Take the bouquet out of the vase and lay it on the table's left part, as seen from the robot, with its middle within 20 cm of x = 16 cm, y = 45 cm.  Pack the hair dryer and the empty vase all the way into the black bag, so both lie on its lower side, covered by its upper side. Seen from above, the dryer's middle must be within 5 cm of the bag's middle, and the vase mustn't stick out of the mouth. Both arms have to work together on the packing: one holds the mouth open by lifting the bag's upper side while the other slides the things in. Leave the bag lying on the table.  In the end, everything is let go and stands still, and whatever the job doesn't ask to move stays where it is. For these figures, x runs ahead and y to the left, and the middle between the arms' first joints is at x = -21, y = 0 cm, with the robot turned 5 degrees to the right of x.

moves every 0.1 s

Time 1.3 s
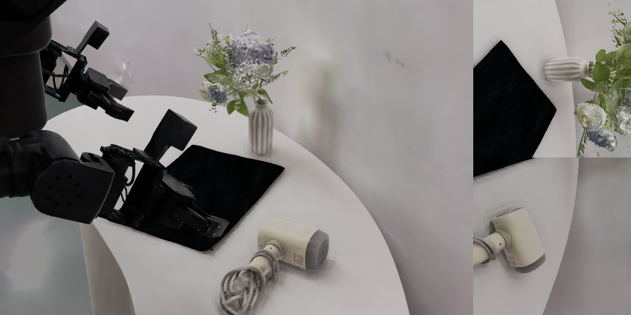C529 R493646467568557546554503416107e386585403 L448646566579557521526500403107e329585531

L508500504503503499495
L515499508505505497495
L530498516509510494487e510516544
L540499522513513492489e516521556
L545499526515515492483
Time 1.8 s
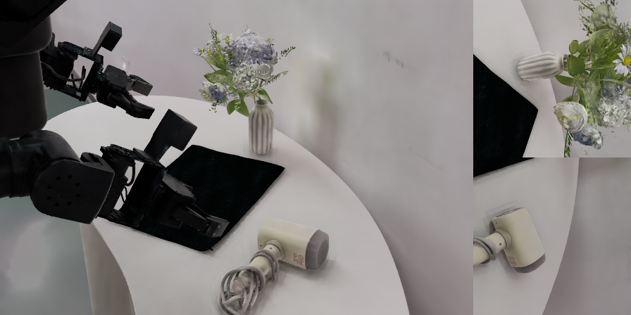C529 R493646467568557546554503416107e386585403 L460645573587547516512513402092e334592546

L545499524514515492488
L545498526515515492483
L545498526515515492489
L545498526515515492484
L545498526514514492489
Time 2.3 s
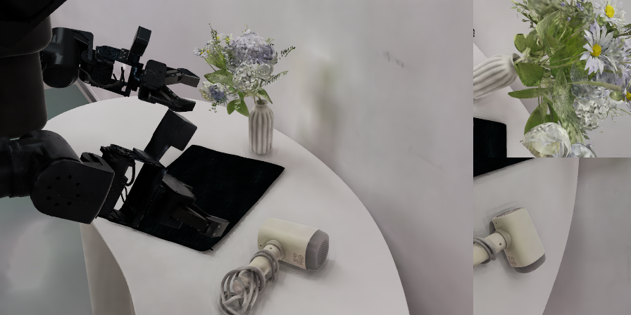C529 R493646467568557546554503416107e386585403 L483644585595531501489538408069e350600565

L536498520511511494489
L526499515508508496494
L513500507504504498500
L504500503
L500501498
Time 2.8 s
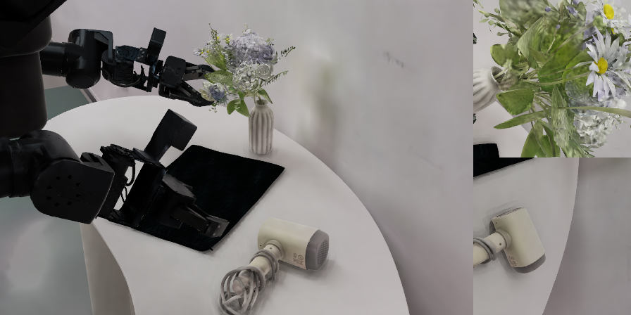C529 R493646467568557546554503416107e386585403 L491644590596526495483547413061e360602572

L500501498
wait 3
L508501500499500496500
L516501500498500492500
L529502500497499486500
L537502500496499482500
L539504499496500484500
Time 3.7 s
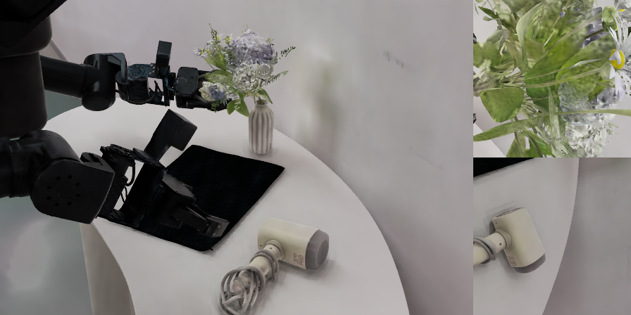C529 R493646467568557546554503416107e386585403 L502645589600505494493545411061e375608569

L538503501497499486500
L534501502498499491500
L530501501498500496500
L522497502
L516498500
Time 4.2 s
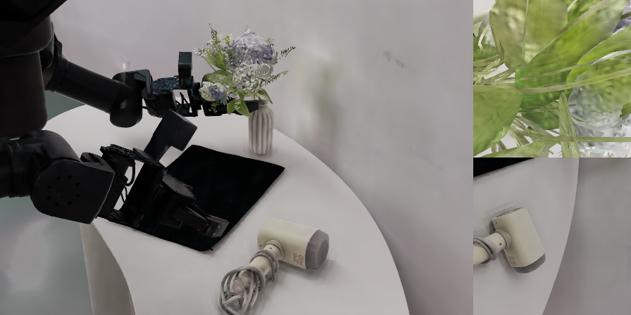C529 R493646467568557546554503416107e386585403 L516646589600493495498543410061e397609568

L508498500
L504499500
hold
hold
hold
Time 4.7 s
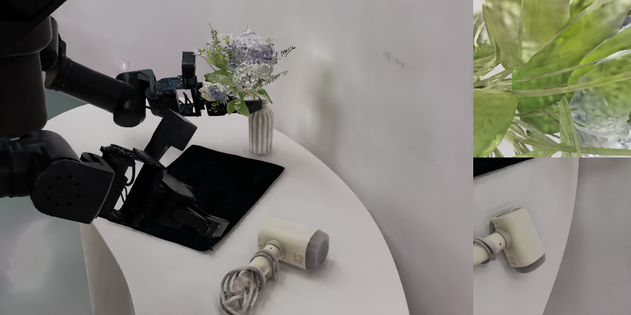C529 R493646467568557546554503416107e386585403 L517646589600493495498543410061e399608568

hold
L500499499500500500460
L500499500500500500460
L500500500500500500460
L499501500500500500470
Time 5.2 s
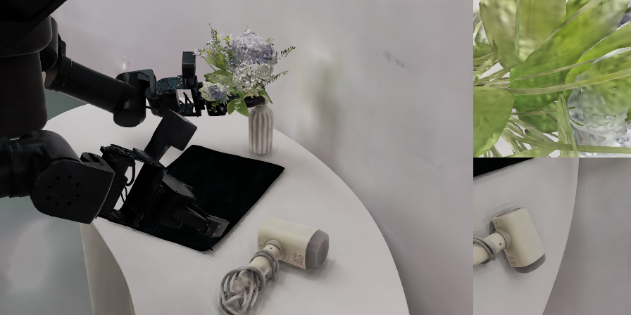C529 R493646467568557546554503416107e386585403 L517646589600493495498543410017e399609568

L500500500501500500481
L500500500501500500486
L500499500500500500486
L500499500500500500486
L500495500
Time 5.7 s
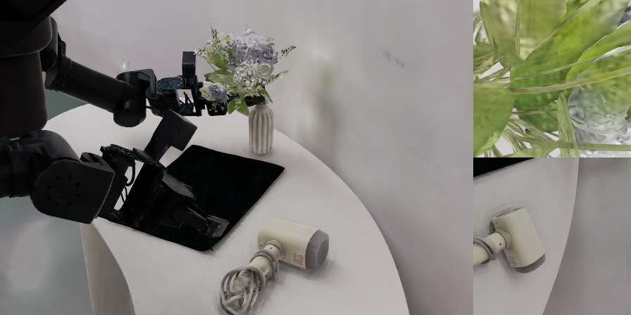C529 R493646467568557546554503416107e386585403 L517645589600493495498543410014e398609568

L500491501
L499480501
L499471500
L498460499
L498454499
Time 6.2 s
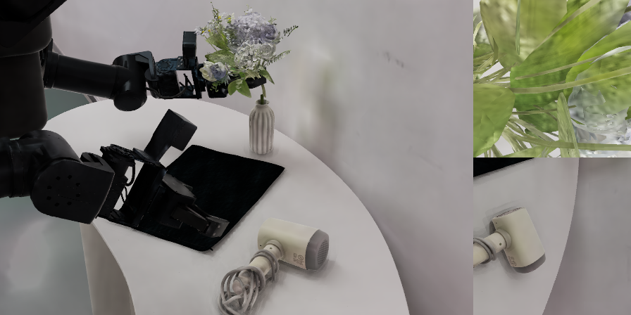C529 R493646467568557546554503416107e386585403 L518632589600494495498543410014e389609568

L498449500e473495510
L498448499e477494511
L498448498
L498447498
L499459500
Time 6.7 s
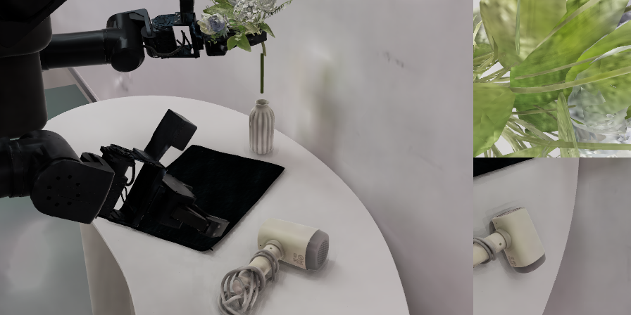C529 R493646467568557546554503416107e386585403 L518607589600493495498543410014e380607573

L499470500
L499487500
L499494500
hold
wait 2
L490504504496497504490
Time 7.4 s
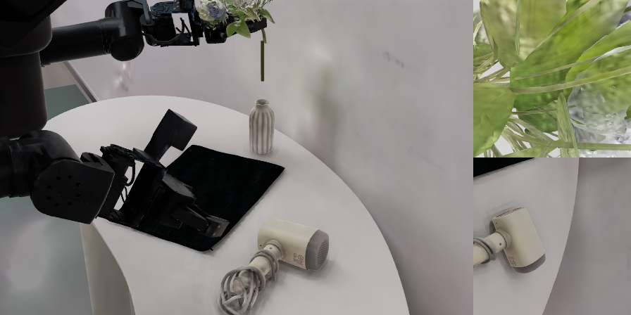C529 R493646467568557546554503416107e386585403 L517602589600494496498542409014e377606573

L480507508492495507490
L463512513488492511490
L452517517484489515490
L447518518483488517490
L447517518483488517490
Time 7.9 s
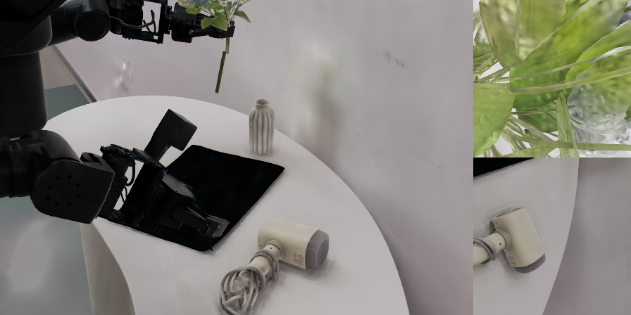C529 R493646467568557546554503416107e386585403 L497610596597520510506517402014e362604569

L447516519483487516490
L447515519483487516490
L449518520483488516490
L451520522484488515490
L454527523486488514490
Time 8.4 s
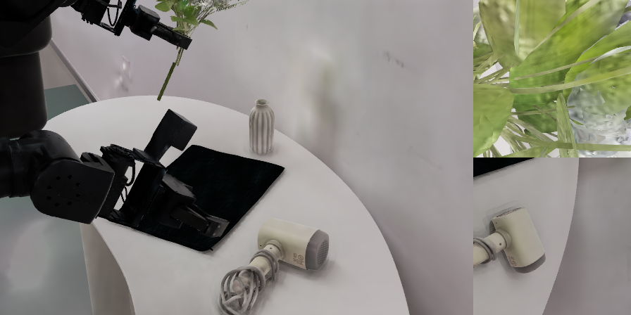C529 R493646467568557546554503416107e386585403 L471622605583553517525491404014e354603563

L457532523487489513490
L459539522487490512490
L460541523487490512490
L460543521487490512490
L461543521487490512490
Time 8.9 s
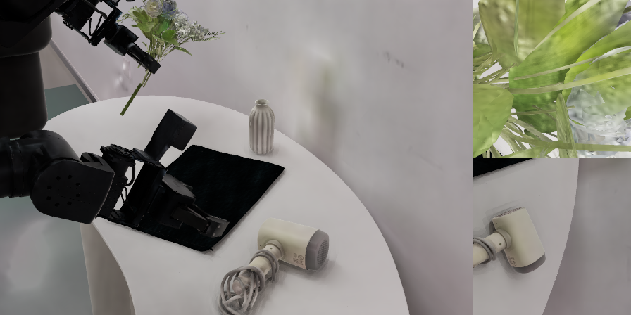C529 R493646467568557546554503416107e386585403 L450643616565574515545478414014e354603563

L461544520486491512490
L462543521487491512490e500493520
L465542520488491511490e499491521
L465543519489492511490
L478542511493495507490
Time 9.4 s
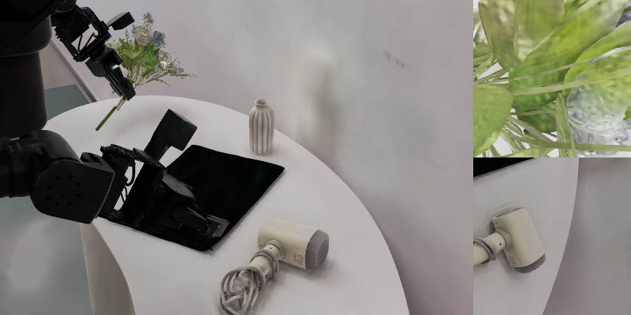C529 R493646467568557546554503416107e386585403 L433665625548587506562471427014e355601570

L491540505497498503490
L497533498
L498525498
L499515499e499497505
L500509499e498497505
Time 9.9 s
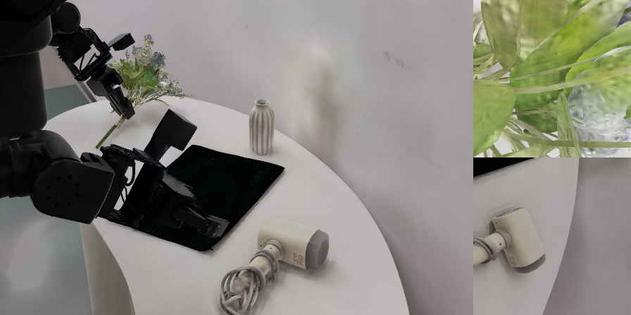C529 R493646467568557546554503416107e386585403 L432677625547588505563470428014e356600572

L498505500500500501533
L498503500500500501533
L499502500500500501527
L499501500500500501509
hold
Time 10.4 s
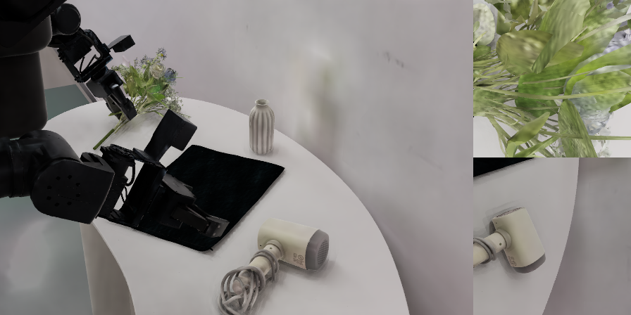C529 R493646467568557546554503416107e386585403 L431678625546588504563470428045e355600572

hold
hold
L495490500
L489480499
L482465500505504496500
L477457499509508493500
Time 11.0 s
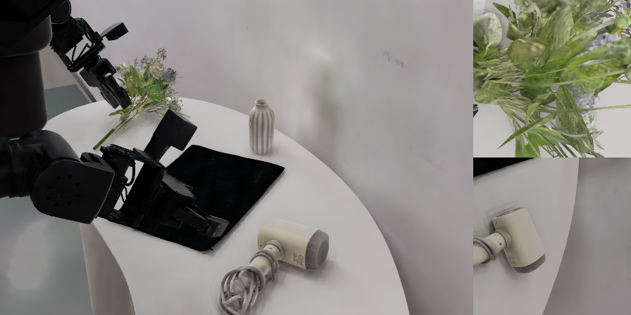C529 R493646467568557546554503416107e386585403 L428667625551586506559471425045e349597570

L483459488511510493500
L494462478511510494500
L511466464510511493512
L521469458511511492512
L527472454510510492515
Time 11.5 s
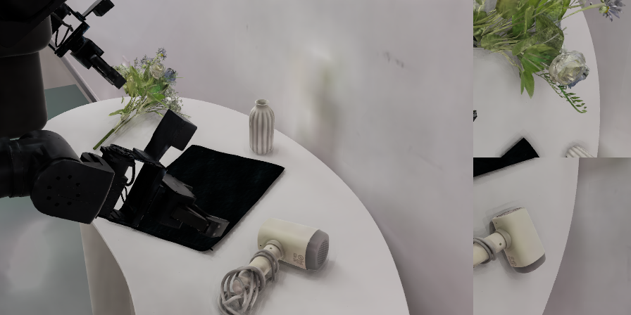C529 R493646467568557546554503416107e386585403 L432648611564576512540481410057e334589560

L528473453509510493509
L534480461508509493511
L539487467507508494508
L548498476506507495509
L556505484505507495506
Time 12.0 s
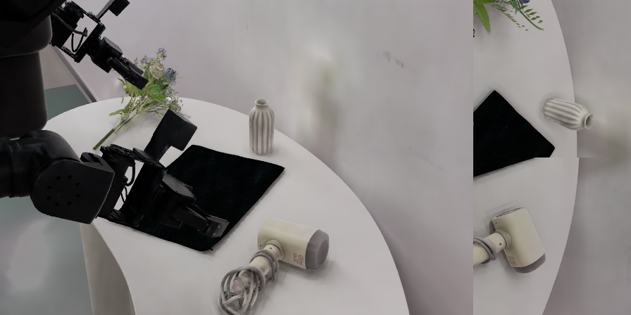C529 R493646467568557546554503416107e386585403 L448642596572568513527490404071e335591557

L560511489504506495507
L562512491504505496505
L562513492504505496507
L563512492504505495505
L562513492504505496507
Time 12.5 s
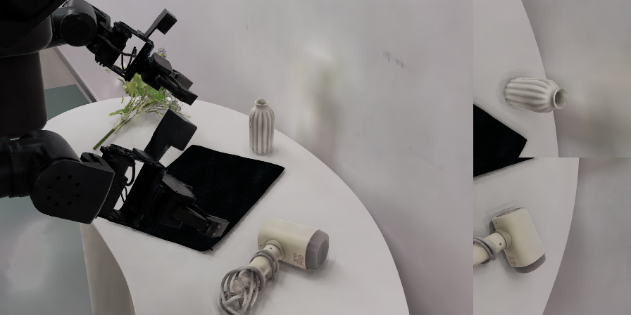C529 R493646467568557546554503416107e386585403 L481649592578561511517497401082e358603567

L562513492504505496500
L550510494503503497505
L537507494502503498500
L520502497
L507500498
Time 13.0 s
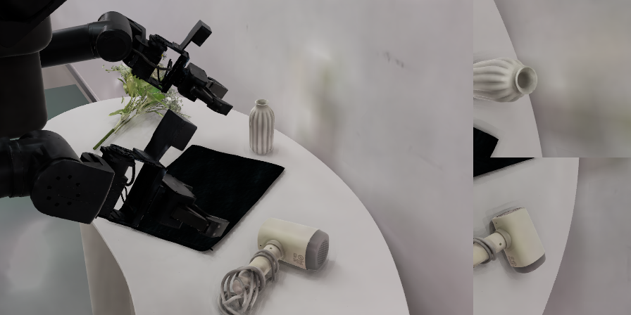C529 R493646467568557546554503416107e386585403 L499653589581558510512500401087e374608569

hold
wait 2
L506504500
L512508501
L522514502
L529519504
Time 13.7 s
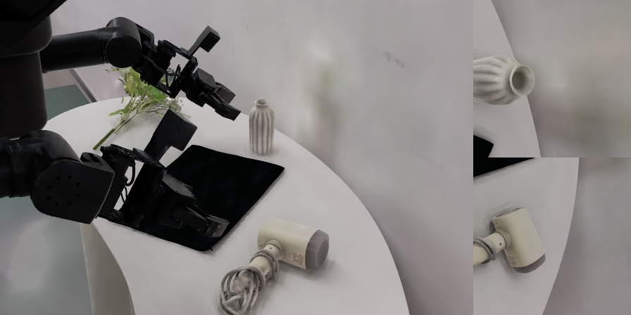C529 R493646467568557546554503416107e386585403 L505658590581558510512501401087e380608569

L530519503
L529517503
L524514503
L521512502
L514509502
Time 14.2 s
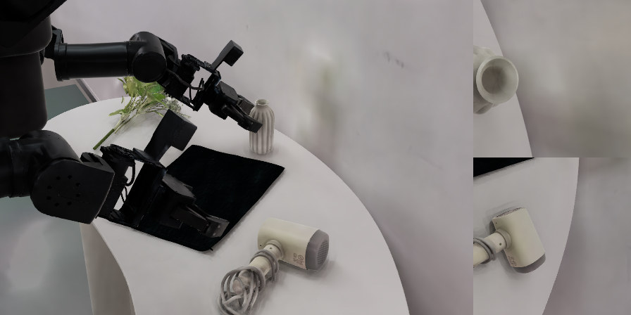C529 R493646467568557546554503416107e386585403 L517666592581557510512500401087e393609568

L510505501
L505502501
L502500500
hold
hold
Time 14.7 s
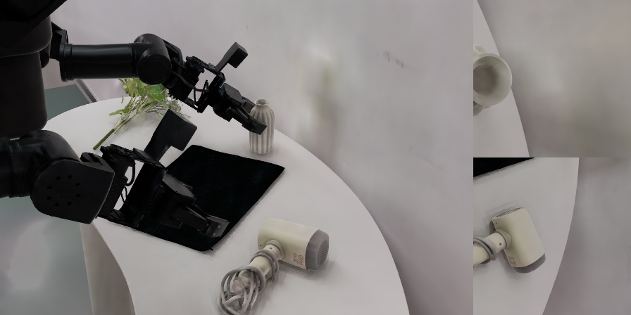C529 R493646467568557546554503416107e386585403 L518667592581557510512500401087e395609568

L500500500500500500460
L500500500500500500460
L500500500500500500460
L500500500500500500460
L500500500500500500460
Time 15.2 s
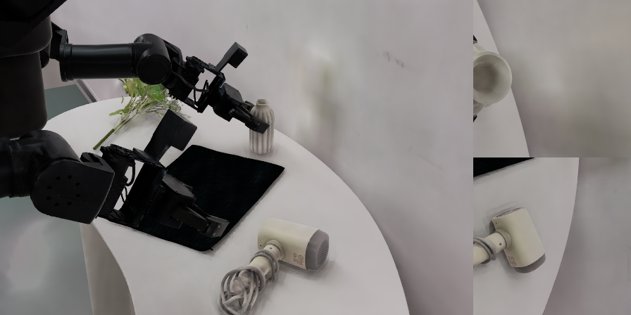C529 R493646467568557546554503416107e386585403 L518667592581557510512500401056e395609568

L500500500500500500460
L500500500500500500460
L500494500
L500488500
L501476501
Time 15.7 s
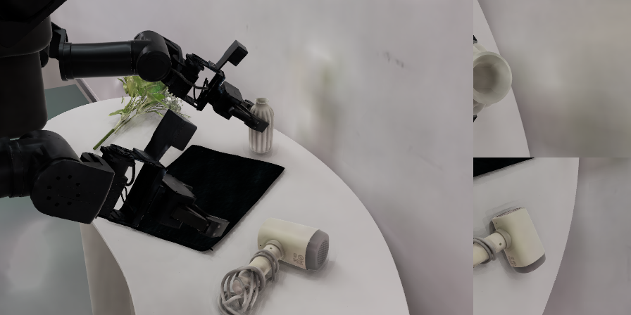C529 R493646467568557546554503416107e386585403 L518665591581558509512500401056e395609568

L501468503
L502471503
L502478502
L501489501
L501494502
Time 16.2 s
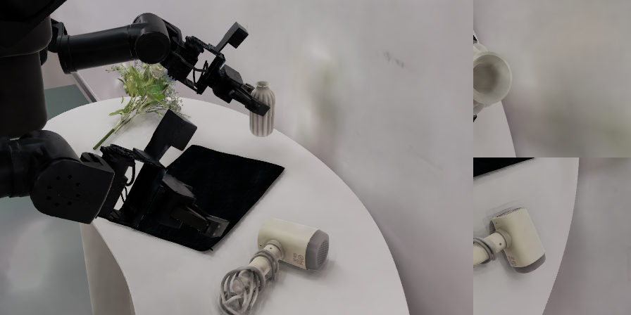C529 R493646467568557546554503416107e386585403 L518655591581558510512500401056e393608570

L500498502
L500498502
L501498502
L501498502
L501498501
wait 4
L501500489500502500490
L502500478500504500490
L504502457500508500490
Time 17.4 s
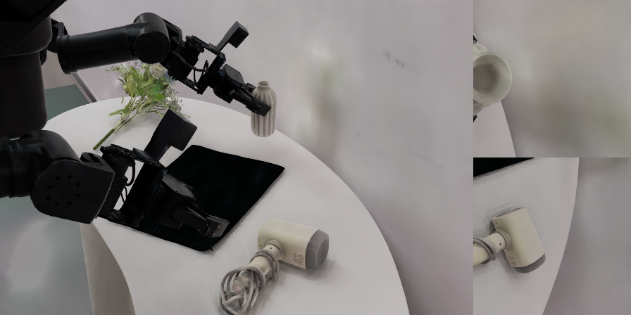C529 R493646467568557546554503416107e386585403 L519654588582557508510500400056e393608570

L506503442499510500490
L507503434499512501490
L506503436500512501490
L507501436500512500490
L507501435499512500490
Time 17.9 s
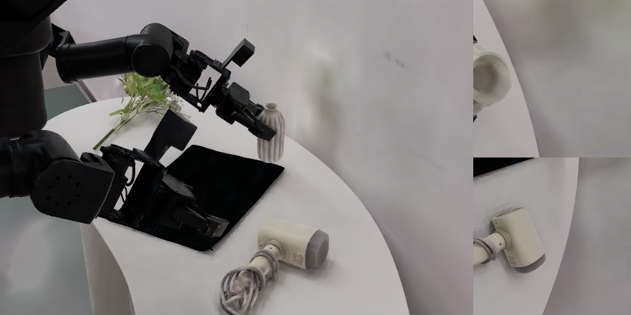C529 R493646467568557546554503416107e386585403 L522655559582558493491501400056e395610565

L507501435499512500490e512500495
L507500436500512500490e515499496
L507502440501511500490
L507503442500511500490
L504511456500508500490
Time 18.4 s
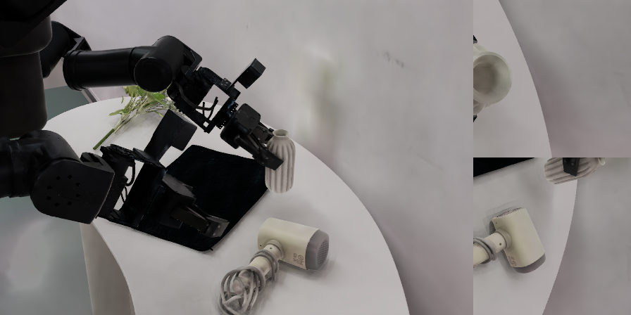C529 R493646467568557546554503416107e386585403 L525656527579557476471500404056e402610560

L503518471500505500490
L500526486e508498502
L499527494e507497505
L499521501
L498514500
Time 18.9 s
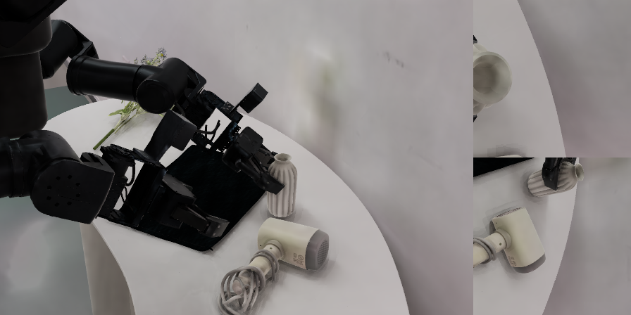C529 R493646467568557546554503416107e386585403 L526666523578557474469500405056e405610560

L499506498
L500503497
L499503497500501501529e505497508
L498503497500501501529e505496510
L498503500501501500525
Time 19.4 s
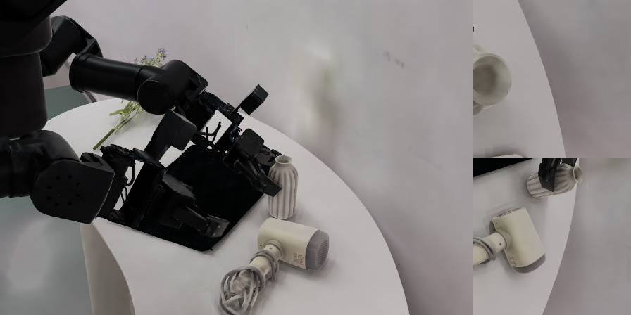C529 R493646467568557546554503416107e386585403 L526666522578557474468500405079e407609562

L498503499501501501509
L498503498
hold
hold
hold
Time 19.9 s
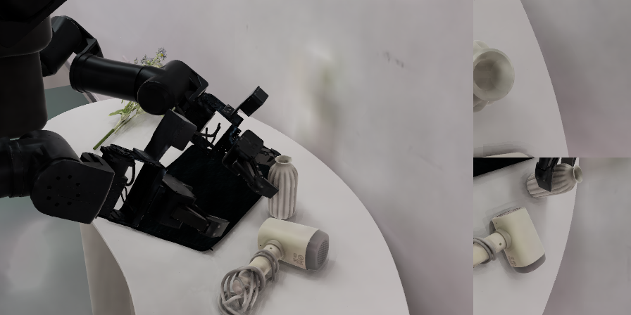C529 R493646467568557546554503416107e386585403 L526667521577558473467500405084e407609562

hold
hold
hold
R502503498498498501500 L493496502
R503505496497496503500 L487491504
R508507493495493504489e529506475 L476483508
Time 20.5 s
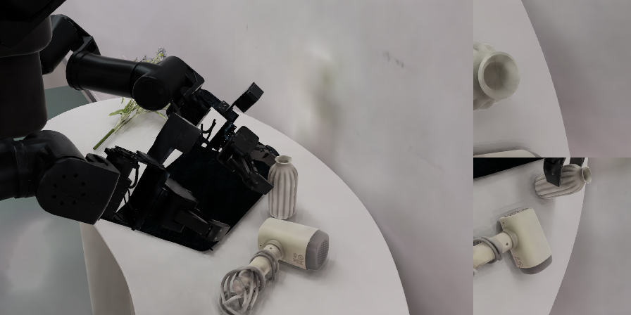C529 R493649466564561547557503418106e389587401 L522664523577558473467500406084e403609564

R511509491493491505489e538507470 L469477510
R513510489491489505483 L463480508
R513509491492490505489 L459484503500501501500
R514509490493491505487 L452494496501502504490
R513510490493491505491 L449499493502503504490
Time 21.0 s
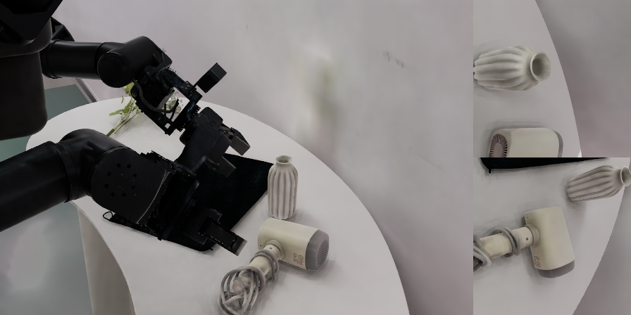C529 R497655461548574547570500429085e406590390 L502657525575560473466501406079e387607573

R513510489492490505487 L445504487502504505484
R513510490492490506491 L442508486502505507490
R512508492494492504490 L441508484501505507485
R510505495496494503494 L442508485502504506490
R504504497498497502500 L441508484502504506485
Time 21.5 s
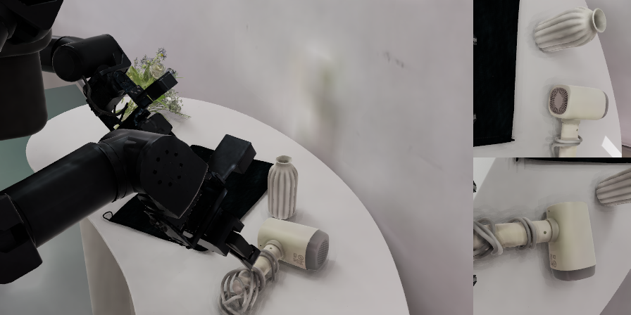C529 R501659457534583545579500439070e421591385 L474660519567569471459501409058e370602578

R503500499 L442508484502505507490
L442508485502505507486
L443507485502504506490e469486501
L454506487501503505490e475489499
L465504489500502504494
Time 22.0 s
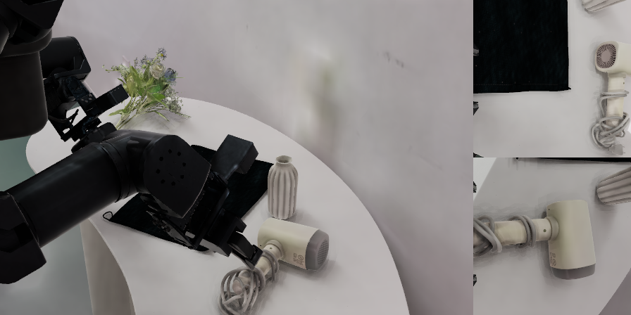C529 R501659457534583545579500439070e421592385 L449663513558576470453500412040e358596580

L483502496
L494501497
L500499499
hold
R502505503 L502504499
R504510505 L503510498
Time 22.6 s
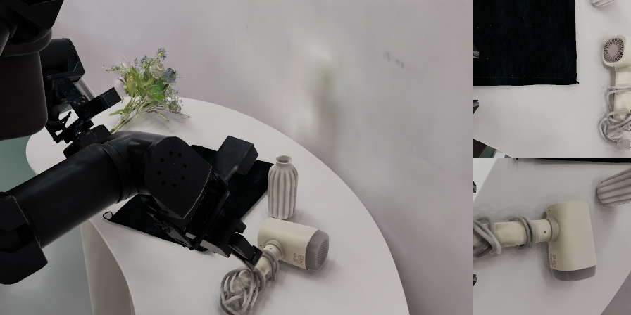C529 R501661457534583545579500439070e422592386 L446665513557576470453500412038e357596580

R508518509 L506518496
R511524513 L508524495
R512526515 L509526495
R512525515 L508526495
R511522513 L506520496
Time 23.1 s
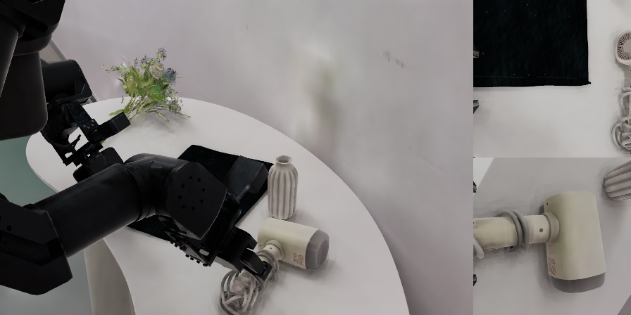C529 R506673463534583545580500439070e428598391 L450677511557576470453500412038e360600576

R510520512 L503515497
R509516510 L502510499
R508513509 L501508499
R506509507 L501506499
R505507505 L500504499
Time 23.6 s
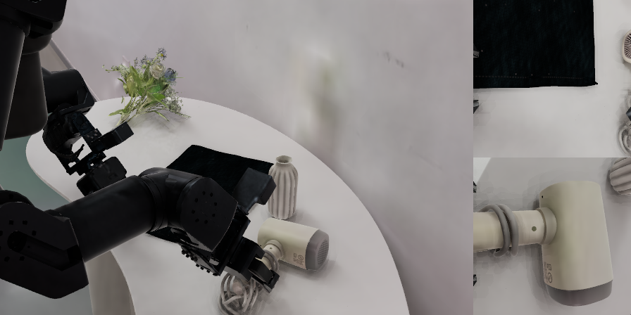C529 R509680467534583545580500439070e431601396 L451681510558576470453500412038e361601574

R503503503 L498504500
R502501502 L498504500
L498504500
L497504500
L497504500
L497504501
L497504501
L497504500
L497503500
L497504501
L497504501
L497503500
L497503500
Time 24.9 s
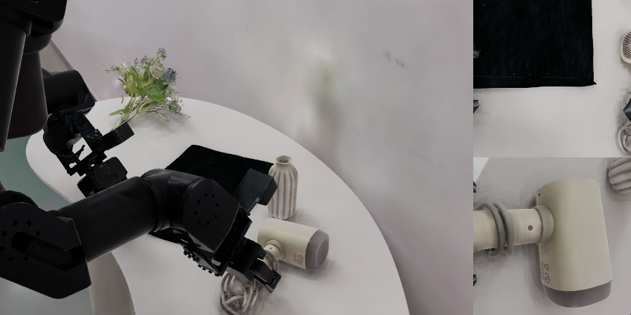C529 R510680467534583545579500439070e432602396 L452681510558576469453500412038e361602574

R500500500500500500460 L497504501501500502462
R500500500500500500460 L497504501501500502462
R500500500500500500460 L500500500500500500474
R500500500500500500460 L500500500500500500483
R500500500500500500460 L499500500500500500483
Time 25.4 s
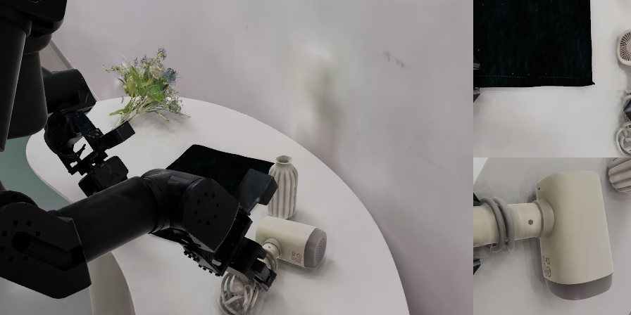C529 R510680467535583545579500439044e432602396 L452680510558575470453501412017e361602574

R500500500500500500460 L499501500500500500483
R500498500 L499496500
R500496500 L499491500
R500493500 L500479500
R501489500 L501471500
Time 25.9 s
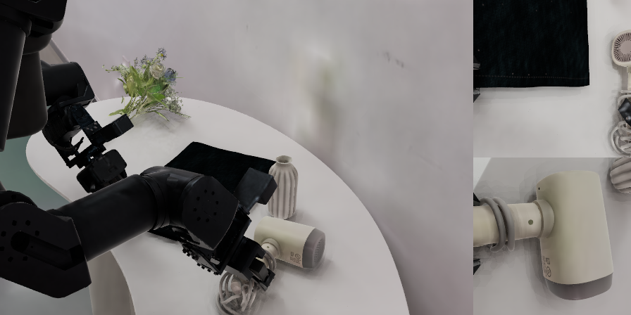C529 R509680467534583544579500439044e432602396 L452677510558576470453501412017e361601575

R502486501 L501468500
R503484501 L501467500
R503487501 L501474500
R503490501 L502480500
R502494501 L500490500
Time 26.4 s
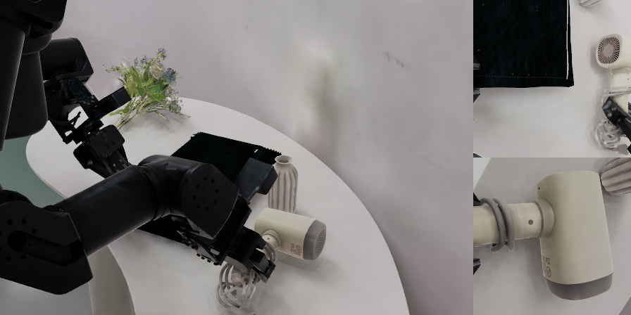C529 R509675467534583544579500439044e431601395 L452663510558576470453501412017e360599577

R502496501 L500496500
R502497501
R502497501
R502497502
R502498501
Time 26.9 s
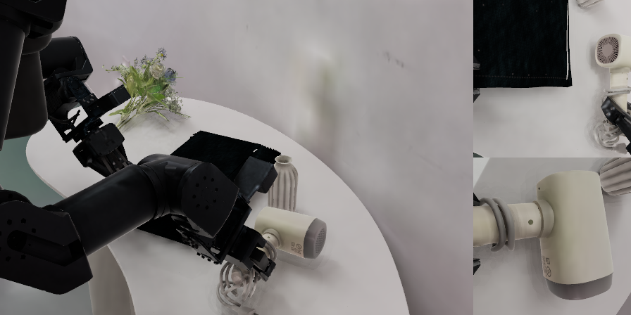C529 R509675467534583544579500439044e431601395 L452662510558575470453501412017e360599577

R501499501
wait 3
R494499492
R487499483 L500499500
R474502467 L500498500
R464504458 L500497500
R459506457 L500498500
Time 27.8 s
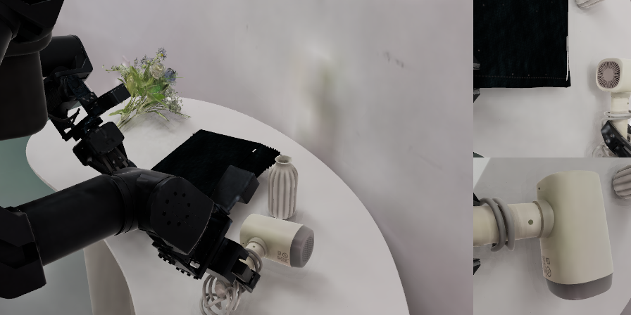C529 R501673456536582545579499439044e421593387 L452661510558575470453501412017e360599577

R457506461 L500498500
R456505474
R454506483
R452506498
R452506506
